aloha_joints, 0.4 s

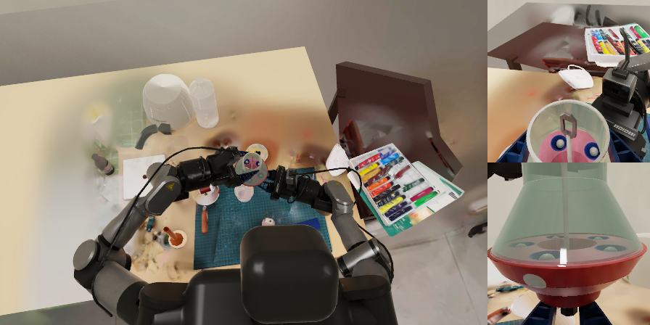R joints -30 -25 23 -55 38 -68 -28, 424 4 150, 25 95 16, 97 -26 -1, 17. L joints -35 52 -25 -111 -83 -42 -50, 425 8 261, 33 -88 -33, -94 -34 -2, 59. Camera 19 37 1217, 39 -1 -92, -3 -100 -1
[-0.607, 0.905, -0.437, -1.938, -1.451, -0.738, -0.879, 0.58, -0.521, -0.433, 0.397, -0.958, 0.659, -1.185, -0.491, 0.17]

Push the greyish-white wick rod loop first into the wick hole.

[-0.606, 0.905, -0.439, -1.937, -1.455, -0.739, -0.879, 0.17, -0.522, -0.436, 0.397, -0.954, 0.663, -1.186, -0.493, 0.30]
